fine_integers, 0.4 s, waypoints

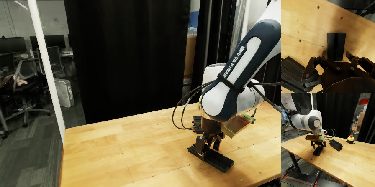R 407 -17 12, -2 1 -100, -7 100 1, 84. Camera 80 483 479, 79 -50 -35, -55 -83 -5
40678,-1707,1198,1058,-31220,-92,8380

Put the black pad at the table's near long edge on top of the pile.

40893,-1637,912,1373,-31352,-43,4357
